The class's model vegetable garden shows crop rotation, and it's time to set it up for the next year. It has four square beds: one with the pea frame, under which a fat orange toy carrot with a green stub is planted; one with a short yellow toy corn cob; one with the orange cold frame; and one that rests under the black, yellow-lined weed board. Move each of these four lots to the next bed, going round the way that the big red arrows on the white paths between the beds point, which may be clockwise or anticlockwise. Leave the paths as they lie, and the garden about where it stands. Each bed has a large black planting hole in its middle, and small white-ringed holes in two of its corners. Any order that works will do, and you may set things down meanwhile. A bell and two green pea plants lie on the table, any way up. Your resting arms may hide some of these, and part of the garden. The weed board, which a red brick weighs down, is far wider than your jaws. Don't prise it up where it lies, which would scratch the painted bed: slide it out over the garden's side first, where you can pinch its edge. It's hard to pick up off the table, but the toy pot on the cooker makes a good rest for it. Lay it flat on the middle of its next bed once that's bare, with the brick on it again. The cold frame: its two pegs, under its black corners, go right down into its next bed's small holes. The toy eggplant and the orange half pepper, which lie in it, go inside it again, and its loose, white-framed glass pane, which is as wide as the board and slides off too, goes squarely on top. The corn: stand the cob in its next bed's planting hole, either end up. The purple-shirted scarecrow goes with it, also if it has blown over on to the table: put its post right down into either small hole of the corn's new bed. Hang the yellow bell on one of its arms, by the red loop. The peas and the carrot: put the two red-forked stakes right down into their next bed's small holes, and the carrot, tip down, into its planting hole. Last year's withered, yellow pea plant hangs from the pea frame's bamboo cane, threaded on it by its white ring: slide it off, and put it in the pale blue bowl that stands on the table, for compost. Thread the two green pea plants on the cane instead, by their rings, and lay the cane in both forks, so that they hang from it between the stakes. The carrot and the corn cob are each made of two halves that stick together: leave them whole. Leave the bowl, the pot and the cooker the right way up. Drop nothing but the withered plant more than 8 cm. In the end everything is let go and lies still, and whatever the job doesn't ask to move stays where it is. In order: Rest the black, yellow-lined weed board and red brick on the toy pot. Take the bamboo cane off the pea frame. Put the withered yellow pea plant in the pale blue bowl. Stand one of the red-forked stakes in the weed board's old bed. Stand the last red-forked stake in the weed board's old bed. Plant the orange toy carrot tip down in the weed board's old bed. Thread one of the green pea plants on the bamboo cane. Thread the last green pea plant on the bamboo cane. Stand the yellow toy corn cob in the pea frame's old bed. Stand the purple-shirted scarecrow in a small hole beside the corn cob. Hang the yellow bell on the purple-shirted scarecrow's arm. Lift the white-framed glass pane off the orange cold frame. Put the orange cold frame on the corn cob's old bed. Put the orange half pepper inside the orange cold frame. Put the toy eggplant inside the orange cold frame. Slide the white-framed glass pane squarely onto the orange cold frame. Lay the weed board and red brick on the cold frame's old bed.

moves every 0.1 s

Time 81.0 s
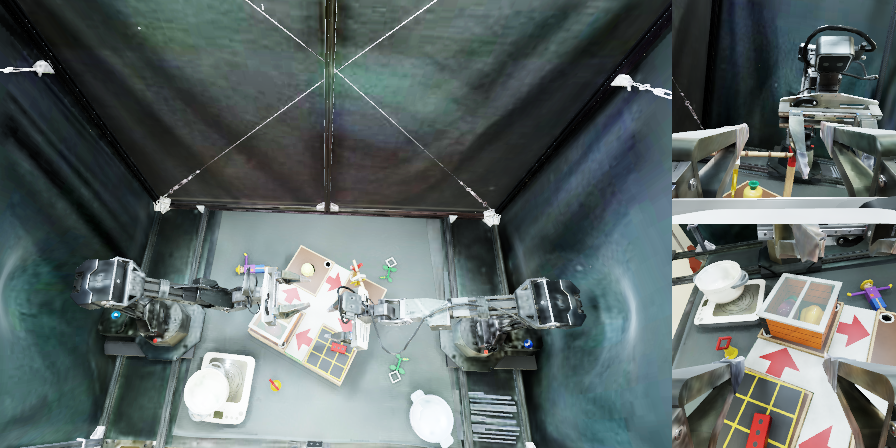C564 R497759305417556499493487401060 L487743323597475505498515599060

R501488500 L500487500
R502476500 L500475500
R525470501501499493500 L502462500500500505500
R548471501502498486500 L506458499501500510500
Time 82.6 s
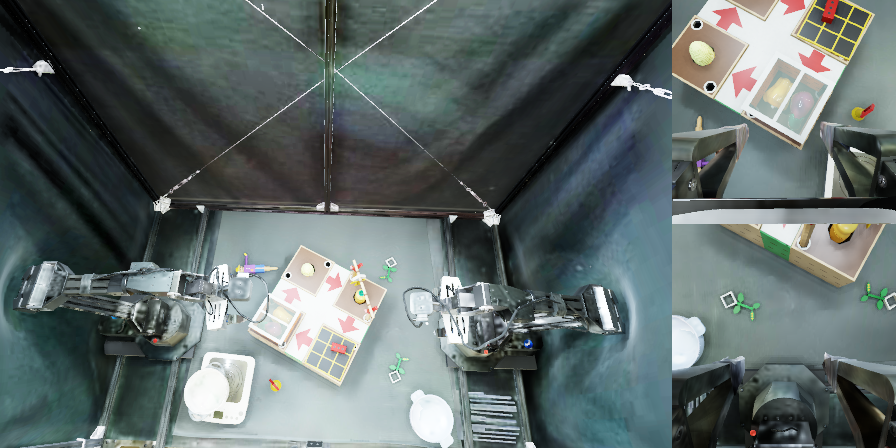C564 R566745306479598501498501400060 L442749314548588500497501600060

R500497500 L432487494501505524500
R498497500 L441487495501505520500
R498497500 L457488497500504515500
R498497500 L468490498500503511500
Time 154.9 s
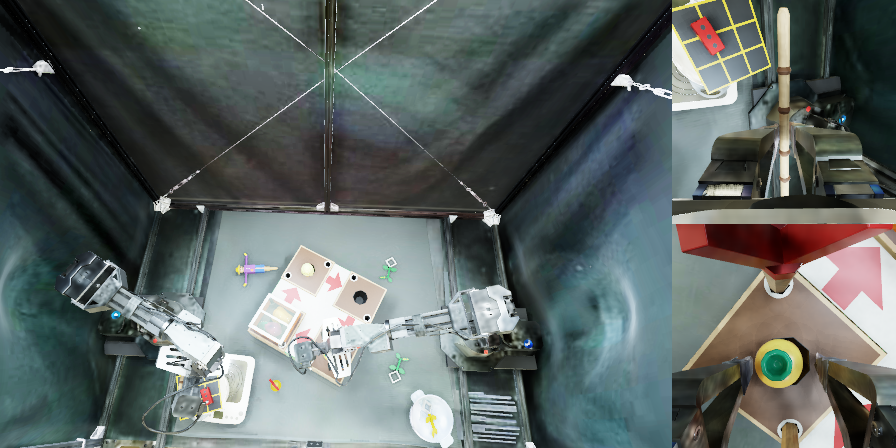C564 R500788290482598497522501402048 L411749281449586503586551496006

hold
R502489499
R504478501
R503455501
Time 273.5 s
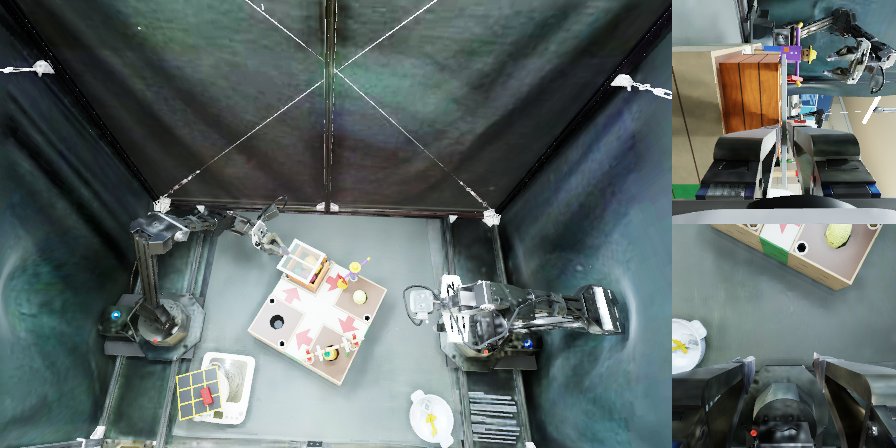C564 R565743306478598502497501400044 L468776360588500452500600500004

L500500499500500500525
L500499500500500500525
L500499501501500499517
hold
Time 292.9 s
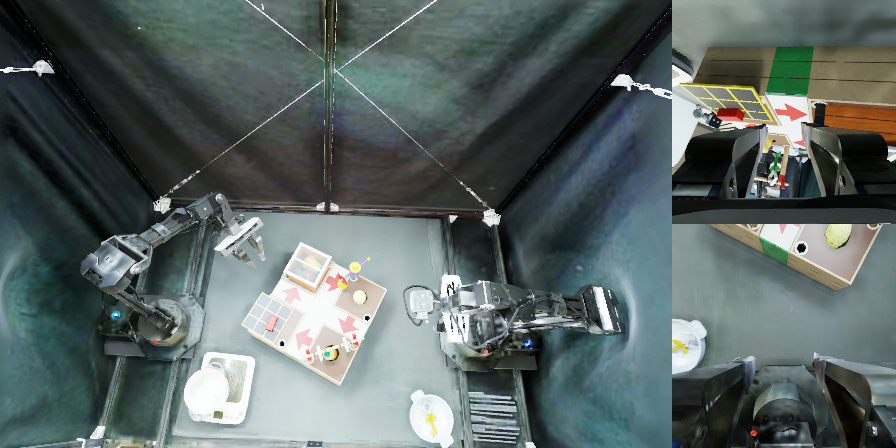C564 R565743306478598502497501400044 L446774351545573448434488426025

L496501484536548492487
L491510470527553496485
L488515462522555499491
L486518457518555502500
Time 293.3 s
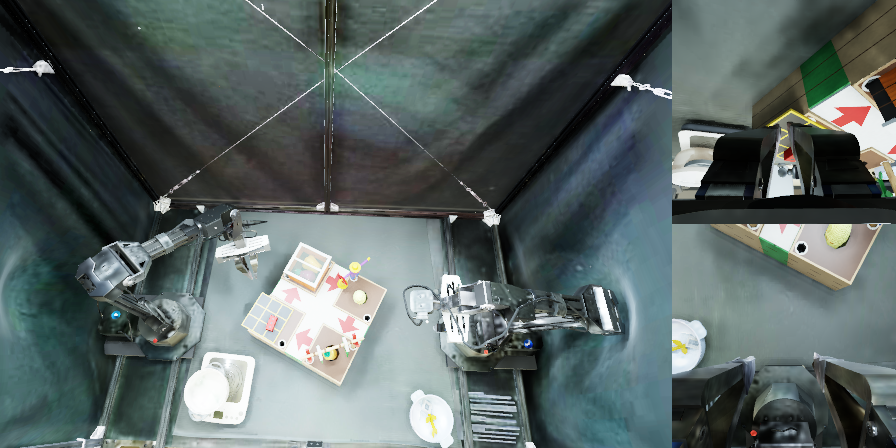C564 R565743306478598502497501400044 L441778340516587453402508481004

L484520455516554504500
L486518460514548503500
L487517465512543503500
L498516477509528501500
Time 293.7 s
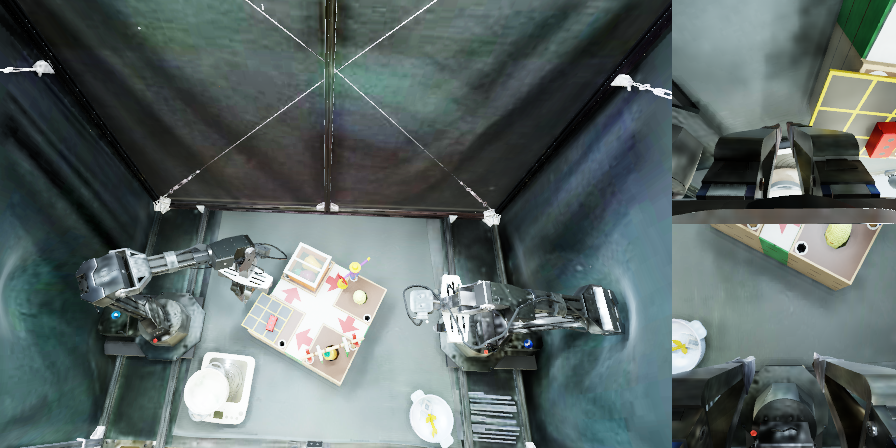C564 R565743306478598502497501400044 L435785325487593465407501537004

L508516485505516499500
L510510495503506498500
L506506499501503499500
L504502500
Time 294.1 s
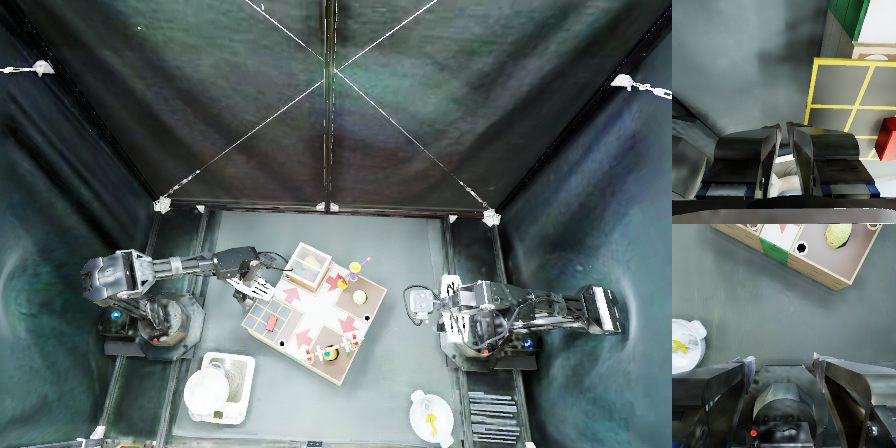C564 R565743306478598502497501400044 L436789322484593468410499544004

L504500501
L504500501501502498500
L504500500501502498500
L504500500
L503499500
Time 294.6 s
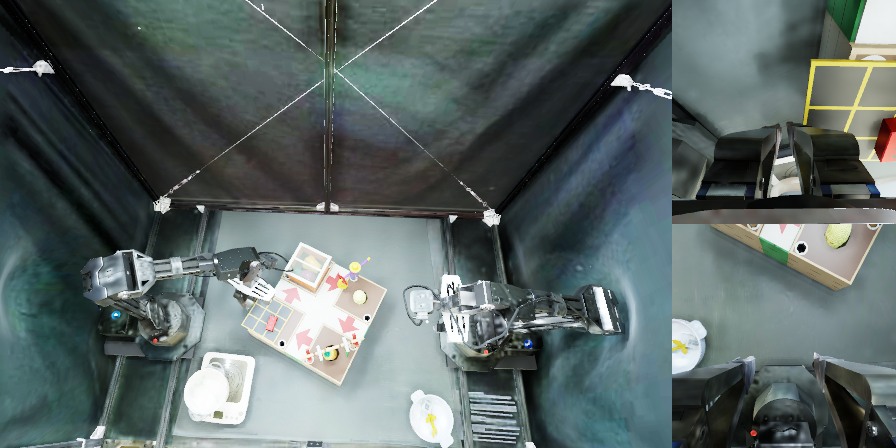C564 R565743306478598502497501400044 L436789322484594469411500545004

L502500500
L502500501
L502499501
L502499501
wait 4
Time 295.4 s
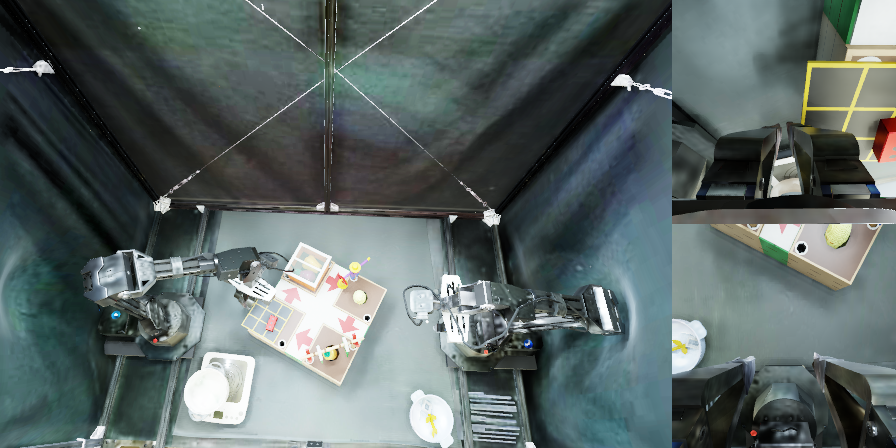C564 R565743306478598502497501400044 L437789323484594469411500546004

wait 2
L501500498
L501499496
L501499496
L501499498
hold
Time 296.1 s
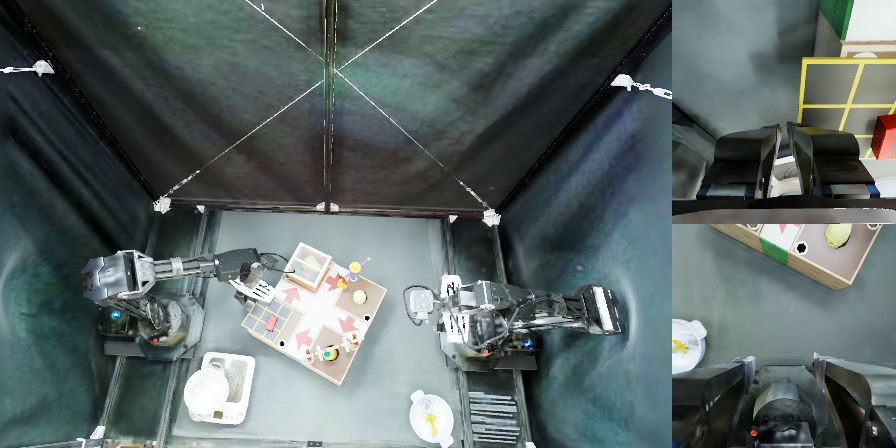C564 R565743306478598502497501400044 L437789322484594469412501547004

hold
L500500499500499501540
L500500499500499501540
L500500499500499501540
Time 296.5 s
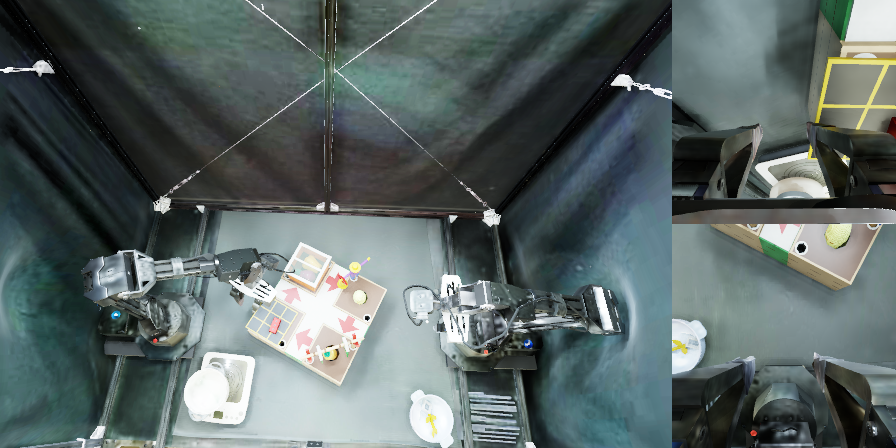C564 R565743306478598502497501400044 L437789322484594469411500546043

L500500499500499500523
L500500500500500500511
hold
hold
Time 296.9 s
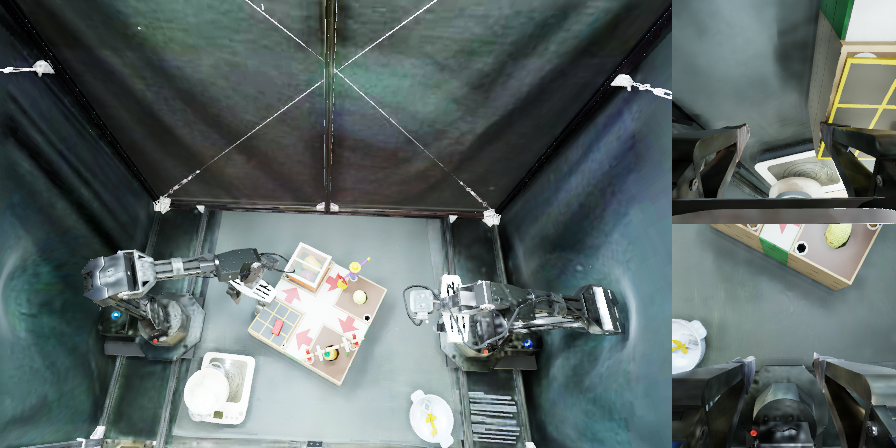C564 R565743306478598502497501400044 L437789322484594469411500546059

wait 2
L502500499500500499500
L504500498499500498500
L504500498
L502500499
hold
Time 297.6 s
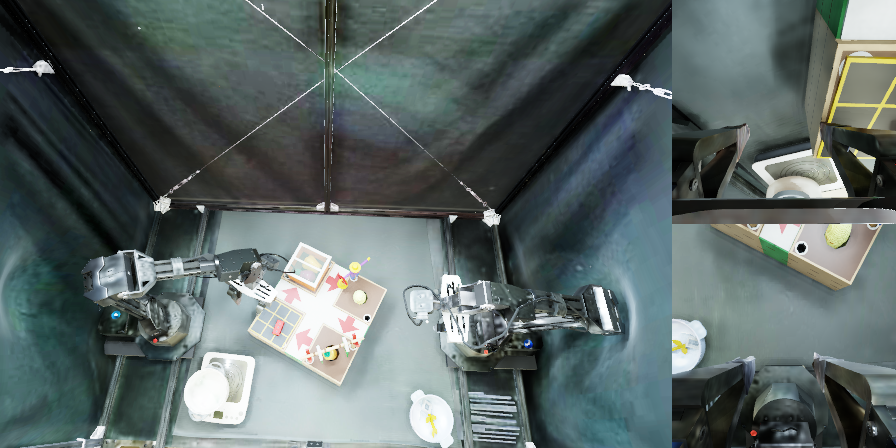C564 R565743306478598502497501400044 L438789321485594468411501546059

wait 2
L498486501
L495472502
L496446503
L497428503
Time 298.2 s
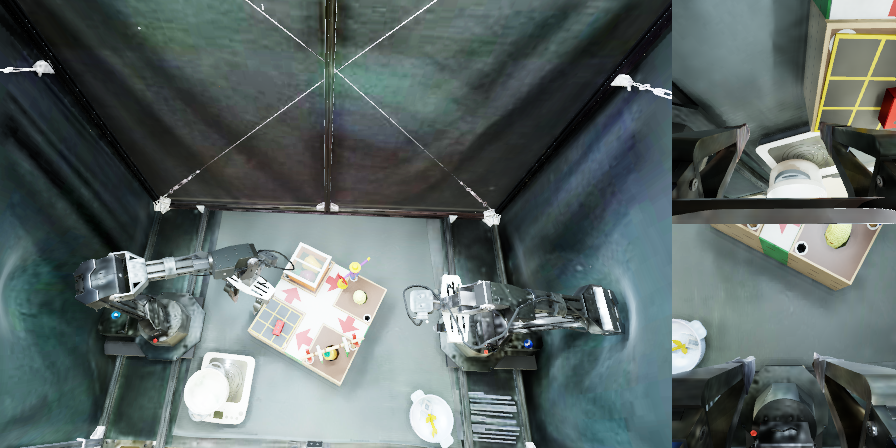C564 R565743306478598502497501400044 L438777321485594468412502547059

L487433508
L476444512
L472467515
L472483515
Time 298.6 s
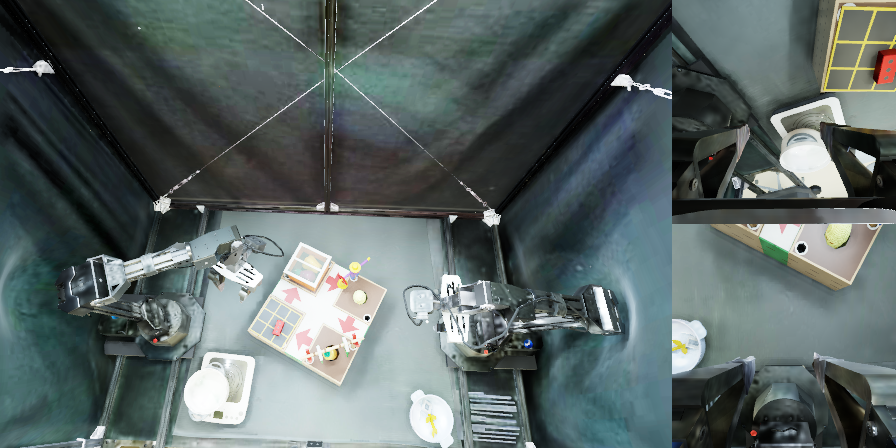C564 R565743306478598502497501400044 L431760324486594468412502547059

L482494510
L489499505
L494501502
L495502502
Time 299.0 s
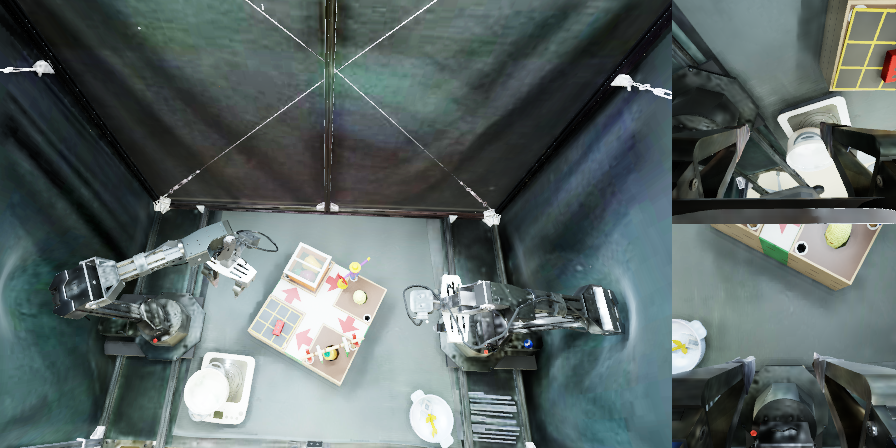C564 R565743306478598502497501400044 L428758326486594469412502547059

L497501501
L498501501
hold
hold
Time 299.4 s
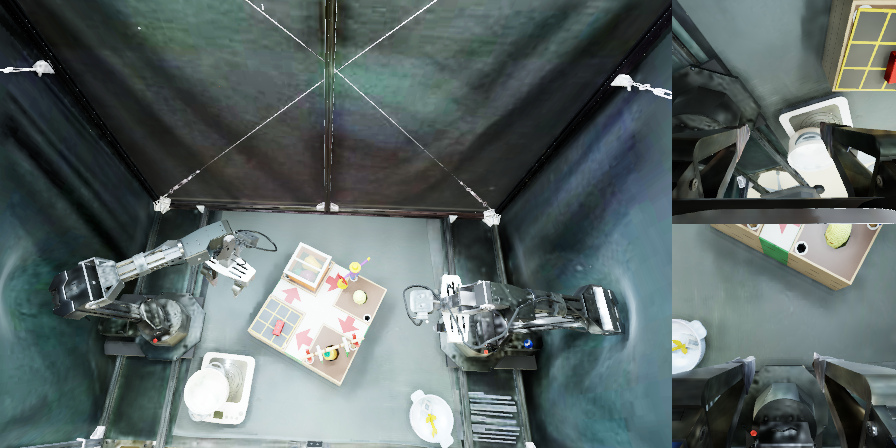C564 R565743306478598502497501400044 L427759326486594469411502546059

hold
hold
hold
hold
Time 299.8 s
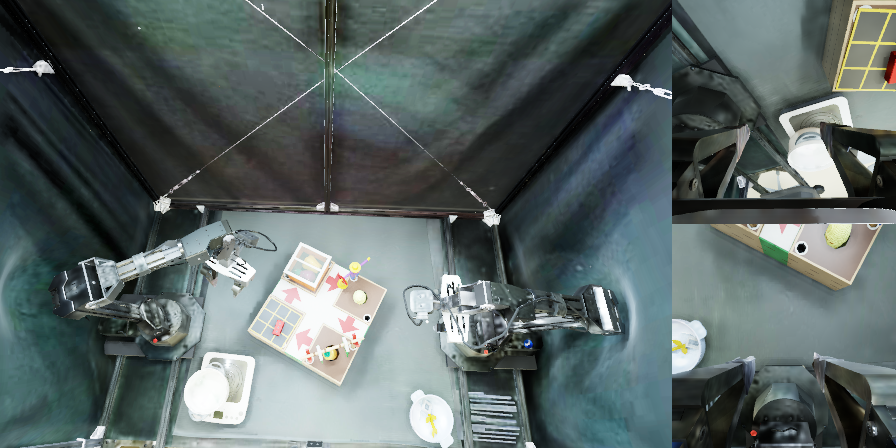C564 R565743306478598502497501400044 L427759326486594469411502546059

hold
hold
hold
hold
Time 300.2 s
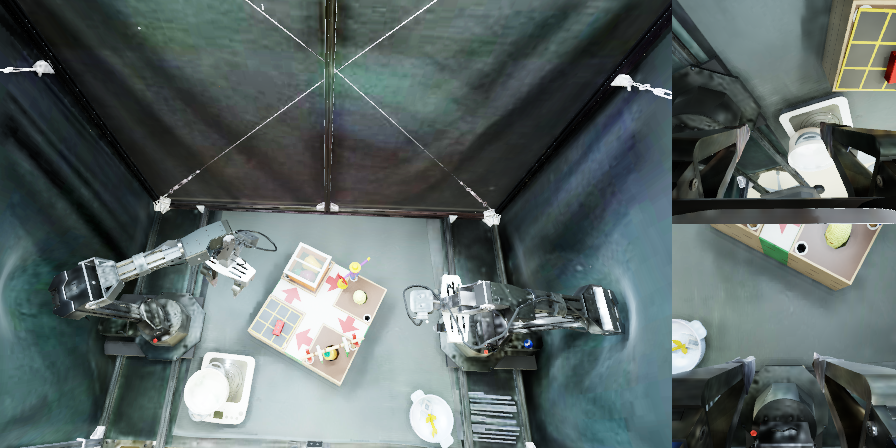C564 R565743306478598502497501400044 L427759326486594468411502546059

hold
hold
hold
hold
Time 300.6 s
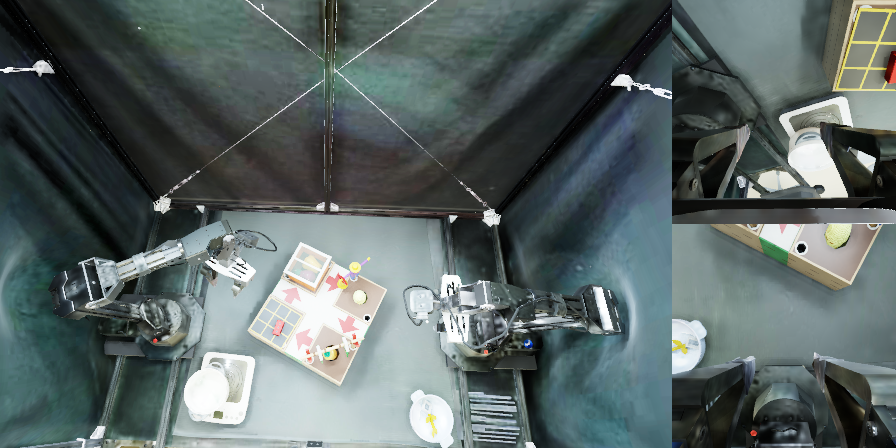C564 R565743306478598502497501400044 L427759326486594468411502546059

done
